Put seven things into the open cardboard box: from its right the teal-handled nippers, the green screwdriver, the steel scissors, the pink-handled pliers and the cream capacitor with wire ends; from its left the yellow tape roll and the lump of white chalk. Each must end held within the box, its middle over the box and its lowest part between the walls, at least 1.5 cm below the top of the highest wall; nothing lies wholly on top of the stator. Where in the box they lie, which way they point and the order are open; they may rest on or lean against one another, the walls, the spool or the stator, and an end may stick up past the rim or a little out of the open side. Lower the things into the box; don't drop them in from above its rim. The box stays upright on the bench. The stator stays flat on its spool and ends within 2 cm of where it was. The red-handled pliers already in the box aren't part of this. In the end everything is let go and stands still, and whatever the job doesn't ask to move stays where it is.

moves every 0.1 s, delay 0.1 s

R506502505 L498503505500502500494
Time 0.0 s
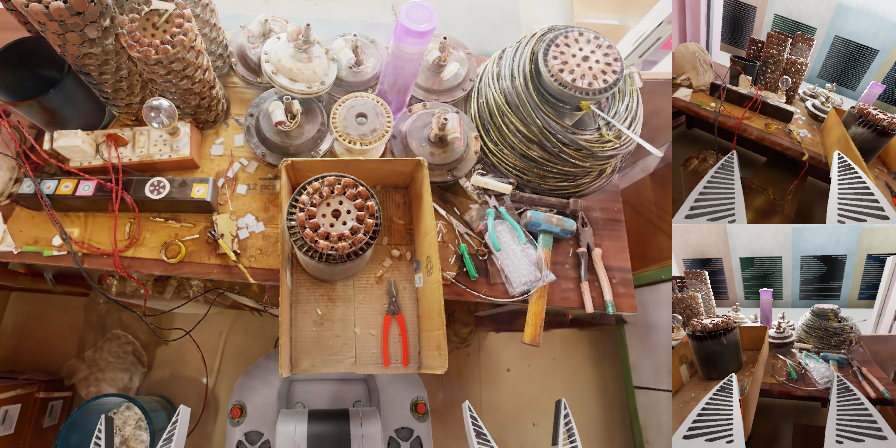C572 R565653234500533595600500500119e544618071 L436659231500538593594469512118e449618070

R512505510 L497507509500503499494
R526510523499499500493 L496512522498508500478e462539525
R538514533499498500493 L493515533496512501483e445553541
R545515545497496500487e546572566 L492513550494517506476
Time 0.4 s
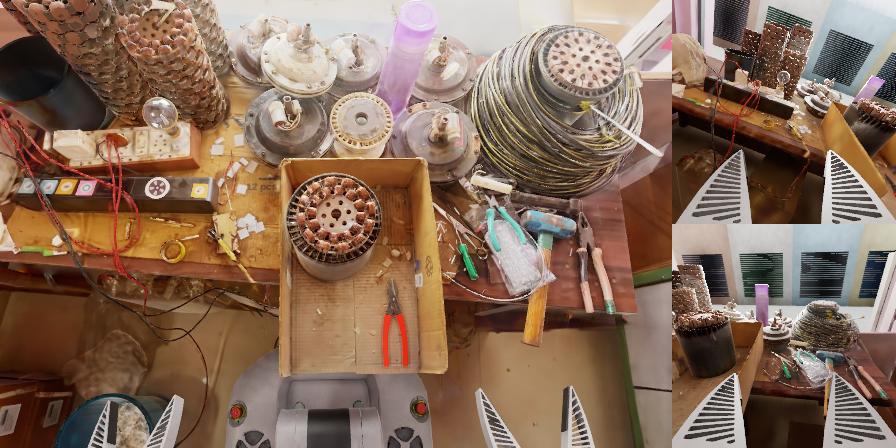C572 R573657239499535594600499501113e549628079 L433664236507541591595469507098e441626077

R548516551494493500491e565566580 L491510560492520509486
R546515557487489498486 L490505564491521511480
R545516559482486497491 L488502563491520513489e409501608
R549511559480489495486 L488501555492516512484e425480590
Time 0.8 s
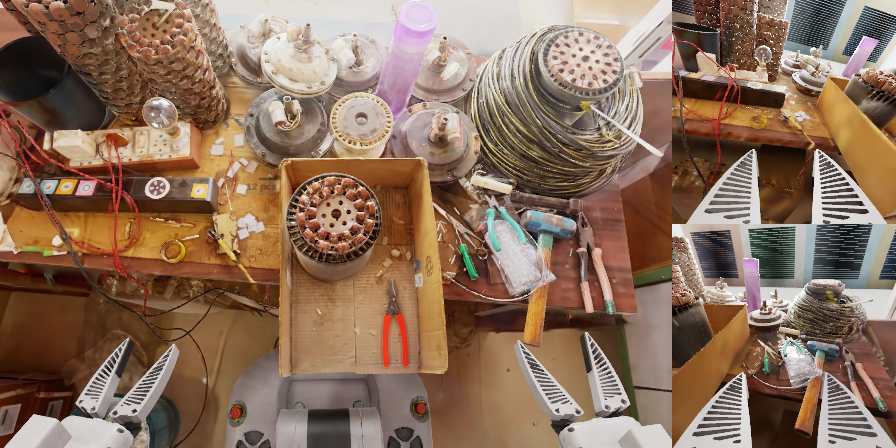C572 R591668257488549586599501513094e574649110 L430671256525554580596478485069e412644110

R555510557478493494491 L487502546493512512492
R555510555478498495488 L491507550490510513475
R562506553479502494493 L493511558487509516480
R557502545481505495492e535438582 L485507555487503516478e465425595
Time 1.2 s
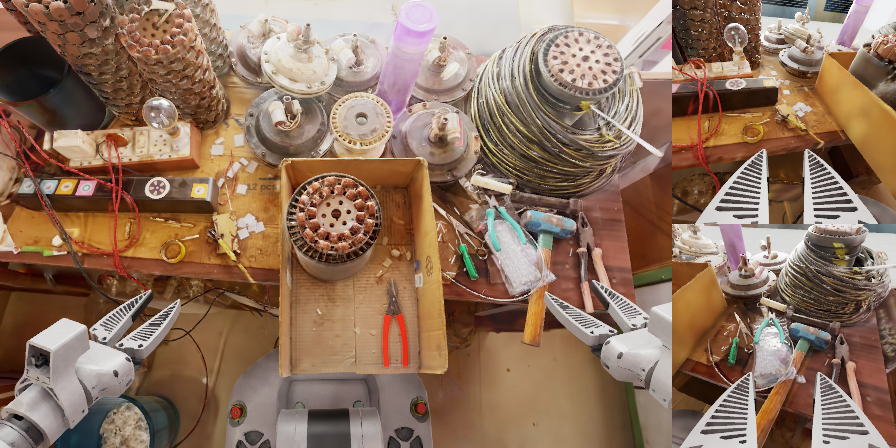C572 R609680276485575564598501522077e605639151 L432678274530570565594489468040e389632144

R555496540485507496500e521440573 L481500549488498514490
R549494534488509496495 L482498540488494512489
R539493531490510497500 L487495533489492509500
R528495524491511498500 L489492527491491506500
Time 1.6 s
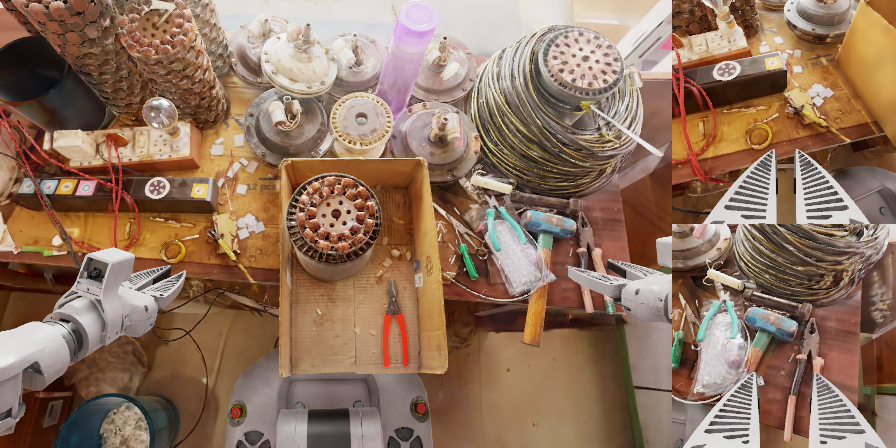C572 R628689288495591540599500512068e611619180 L430687288514589544596499471020e384608179

R520496519493510499500 L495495520491492504500e517468544
R513494515497508499500 L498496514494495503500
R504496510498505500500 L498492513497496502500
R499499504499503501500 L502497505
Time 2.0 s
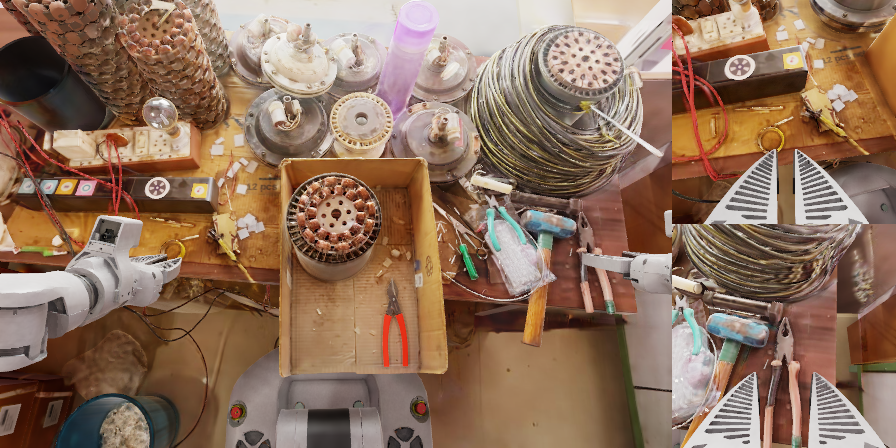C572 R634690291500594533600499502068e607611193 L428688292507593536598501479020e389599192

R498497503 L502498502e500492504
R498498501 Le498494500
L499496503
L500497502
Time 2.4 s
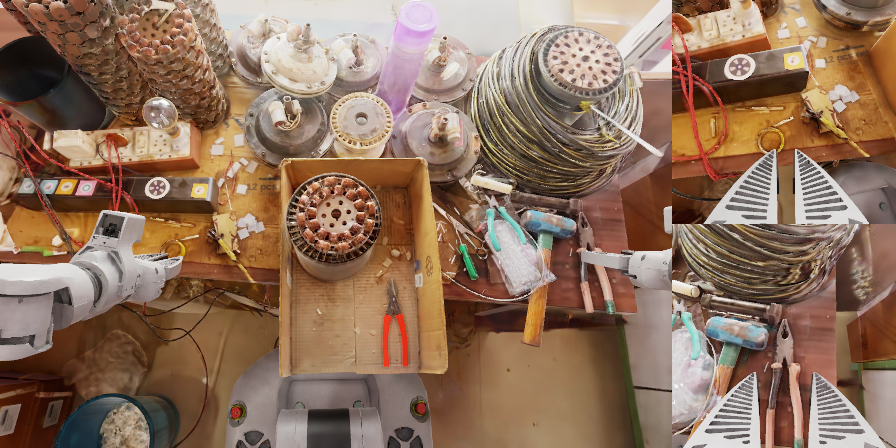C572 R633689292501594533600499500068e606610194 L429688293506594535598501480020e390597194

hold
hold
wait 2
L500503502
L500505505
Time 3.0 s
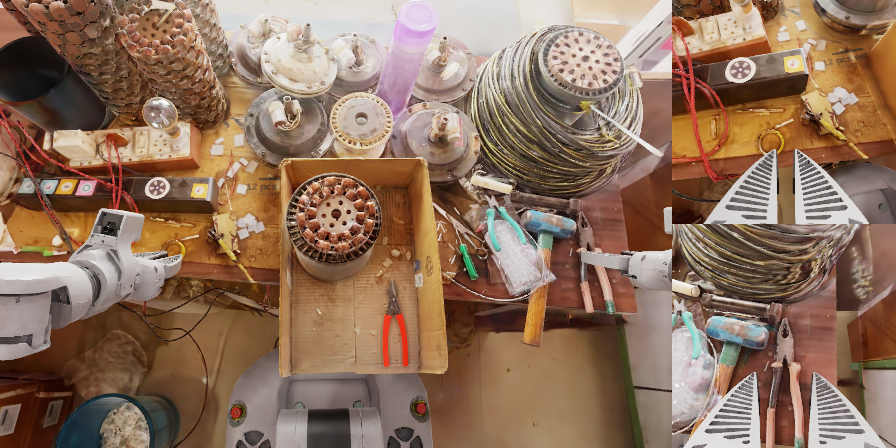C572 R633689292500594533600500500068e606610194 L429687293507593535598501480020e390596195

R501504502 L500508508
R501509503 L501511509e503489507
R500514504 L501513508e502487506
R501516504 L496505513
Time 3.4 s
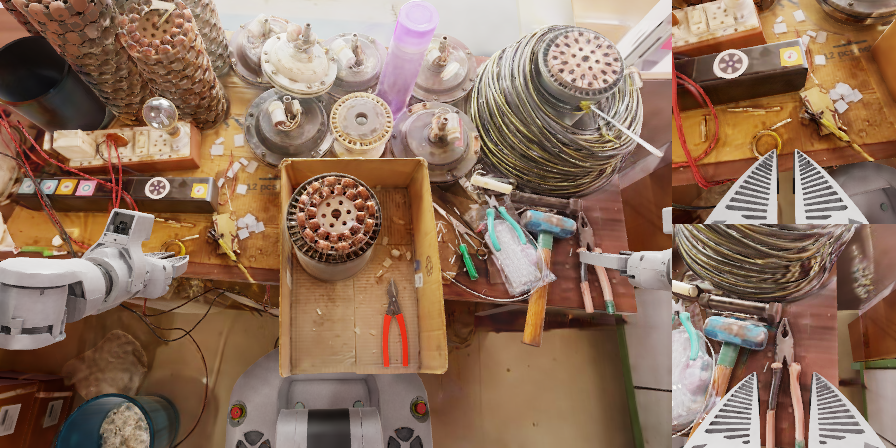C572 R633692293500594533600501499068e605610195 L430693295507594534598500479020e392595197

R501517502 L497506510
R501516501e499500501 L500511505
R501515500e501498500 L501510504e501493503
R504506503 L501509502e500490503
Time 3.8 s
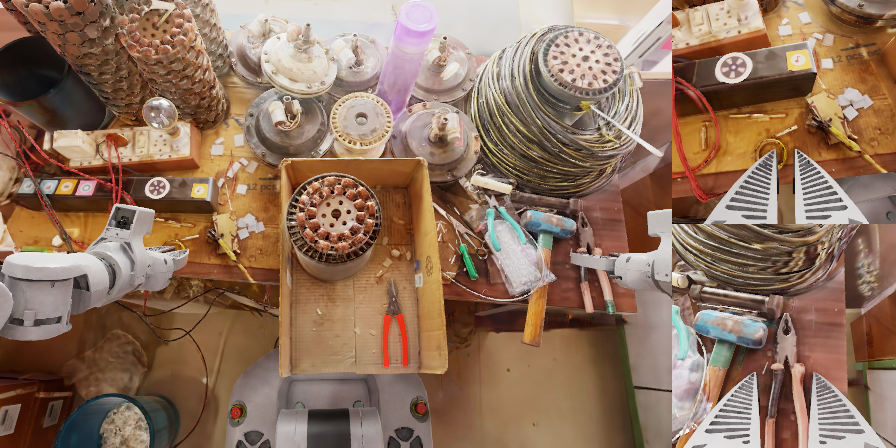C572 R633698293500595532600500500068e604611195 L429698297506594534598501479020e393594198

R503502503 L498499506
R501503501 L498498505
R500503501
R500503501
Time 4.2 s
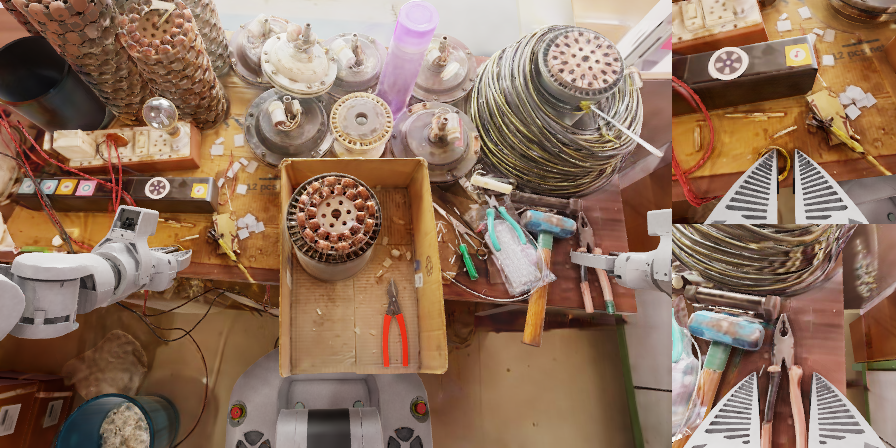C572 R634698294500594533600500499068e604611195 L429698298507594535598500479020e393592199

R500503501
R499501501
hold
hold
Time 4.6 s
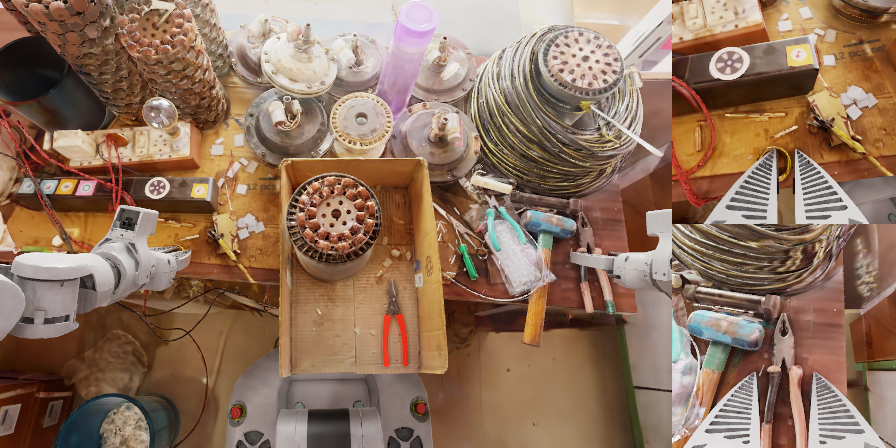C572 R633699294500594533600500500068e604611195 L429698298507594535598501480020e393592199

hold
hold
R501501500499500500460 L500500500500500500480
R501501499499500500460 L500500500500500500480
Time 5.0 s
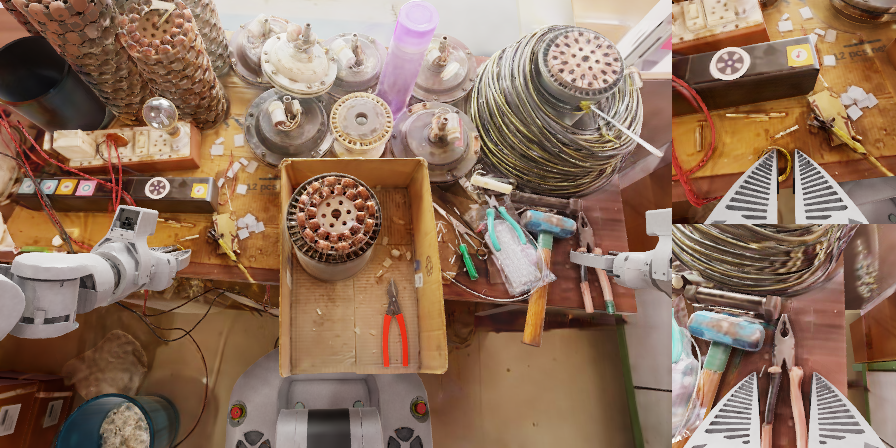C572 R633699294500594533600500500058e604611195 L429698298507593535598501480012e393592199

R500497502501500499460 L500500500500500500495
R500498502501500499460
R499504496499500501460
R500502497499501501460
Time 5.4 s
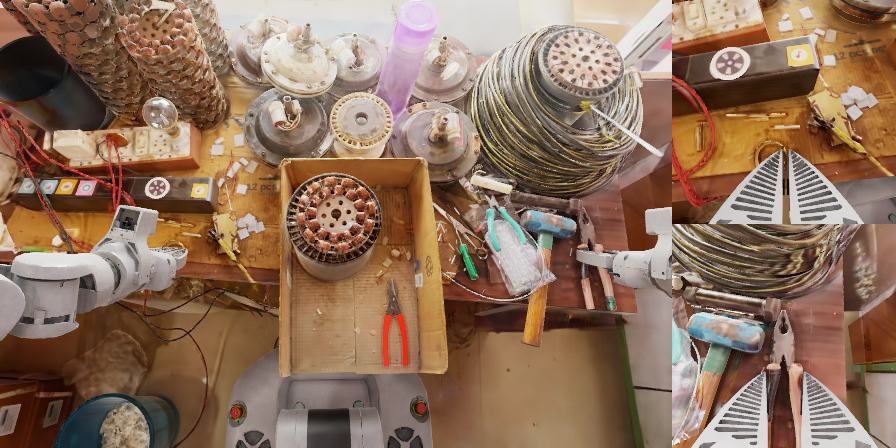C572 R633699294500594533600500500044e604611195 L429698298507593535598501480004e393592199

R502492503 L501494498
R501488502 L502489497
R500476502 L507478494
R501467501 L509469491
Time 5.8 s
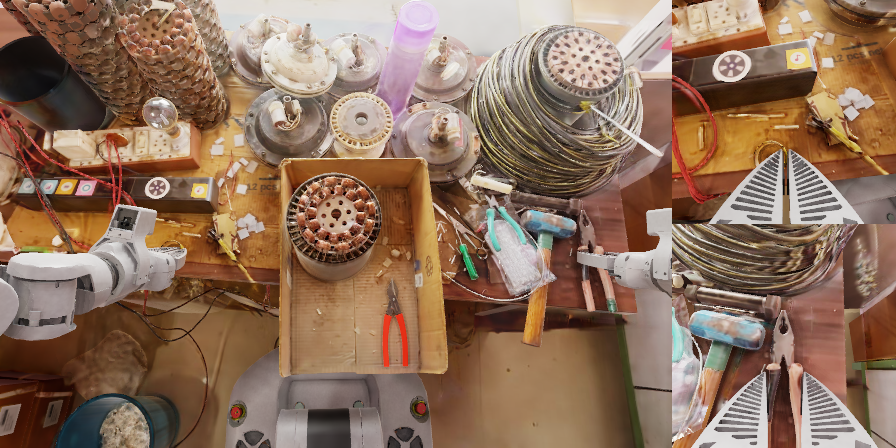C572 R633696293501595532600500500044e605609196 L430694297506594535598501480004e392590198

R500465502 L509468491e492481496
R501468501 L508470493e493478497
R501480501 L503477501
R502492500e504493499 L500488503
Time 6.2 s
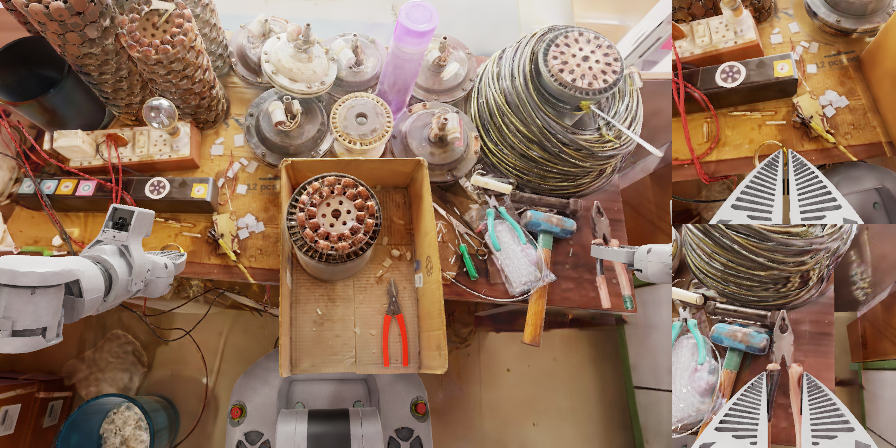C572 R633684294500594533600500499044e607605196 L433683294507593535598501480004e390586198

R501499499
R501497502
R500498502
R500499501
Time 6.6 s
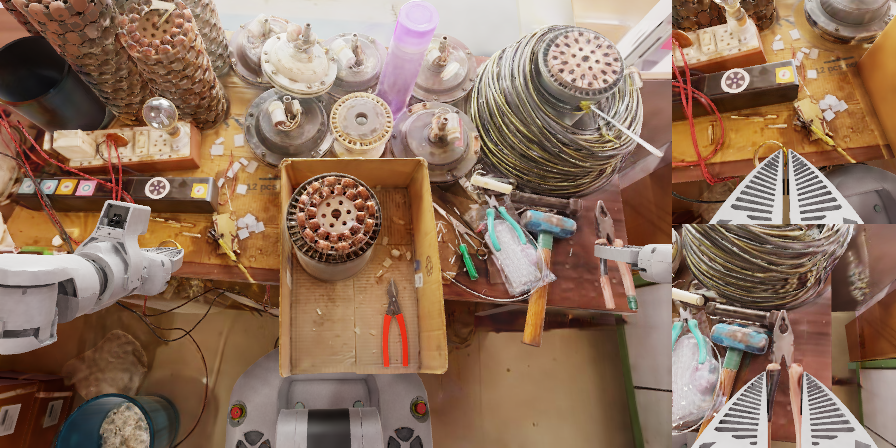C572 R634684294501595532600499499044e607604196 L433683294506593535598501480004e390585197

R500499501
hold
hold
hold
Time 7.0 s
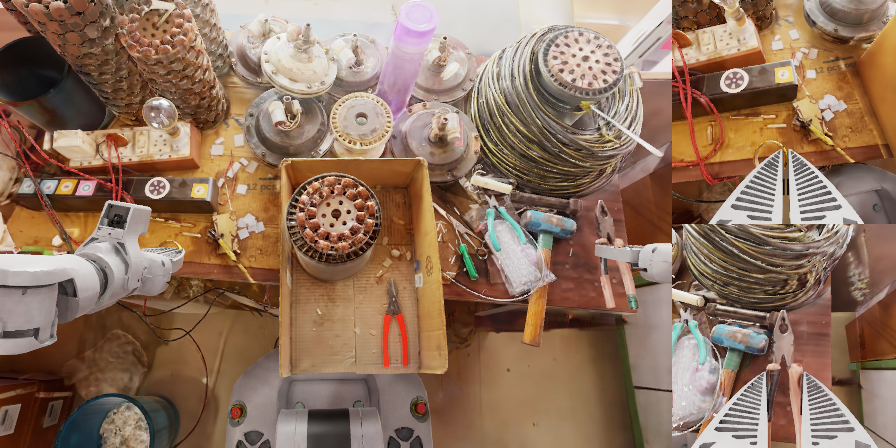C572 R634684294501594533600500499044e607604196 L433683294507593535598501480004e390585197

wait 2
R496494499499499500490
R492489498499498500490
R484477497498497502490
R483469495498496502490
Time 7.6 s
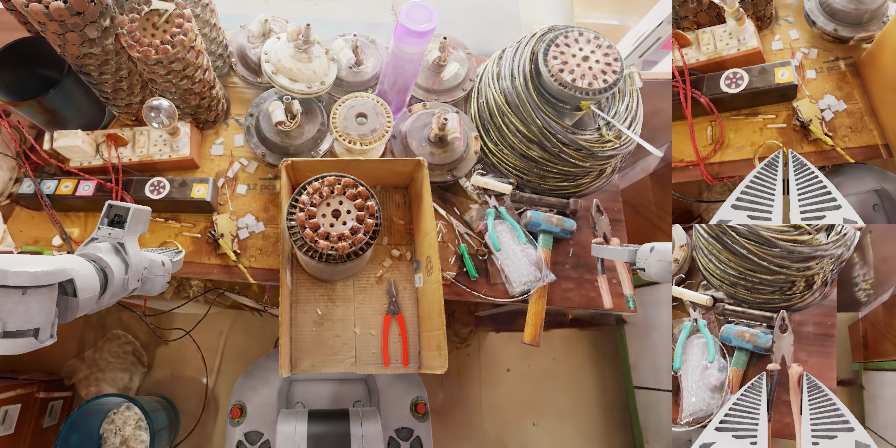C572 R630683293499595531600501502044e609601196 L433683294507593535598501480004e390585197

R476453499499496502490
R470449499499496502490
R462440502500496503490
R454439501500495503490
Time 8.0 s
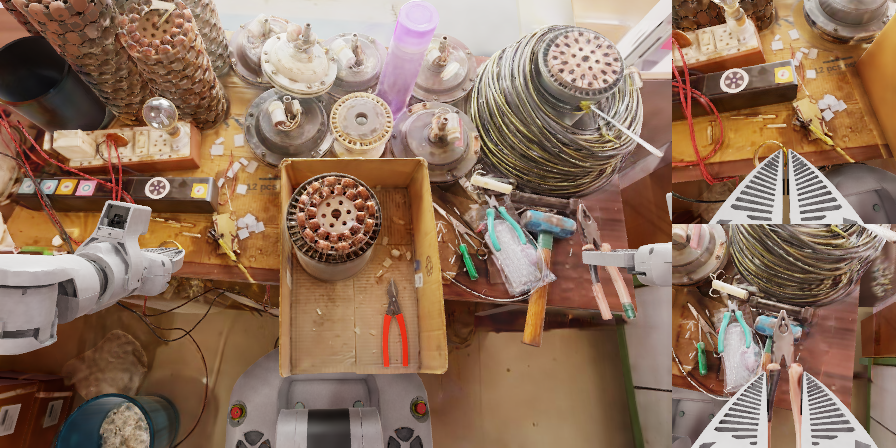C572 R616669287492597524599506508044e613584195 L433683294507593535598501480004e390585197

R448443501501496502490
R444449501501497502490
R447464497
R450473495500499500490
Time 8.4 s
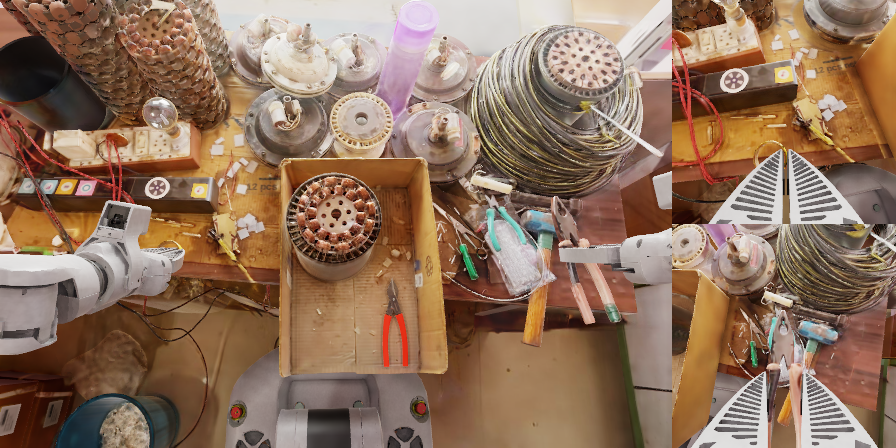C572 R596654286487597522599510512044e613570195 L433683294507593535598501480004e390585197

R447485492500501500490
R441490492500502500490e499477495
R435496492501504500490e498477496
R431498494503505499490
